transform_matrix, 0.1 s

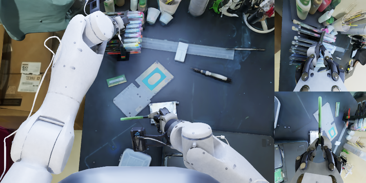R 375 -59 91, 45 39 -81, 82 18 54, 7. L 683 59 137, 55 -30 -78, 21 -85 48, 0. Camera 185 -5 1017, 28 1 -96, 4 -100 0
right matrix: -0.351 0.824 0.445 0.375 0.905 0.177 0.387 -0.059 0.240 0.539 -0.807 0.091; gripper: 0.007
left matrix: 0.805 0.213 0.554 0.683 0.431 -0.852 -0.298 0.059 0.408 0.478 -0.778 0.137; gripper: 0.000

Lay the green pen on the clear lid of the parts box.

right matrix: -0.349 0.852 0.390 0.340 0.895 0.180 0.408 -0.053 0.278 0.492 -0.825 0.092; gripper: 0.000
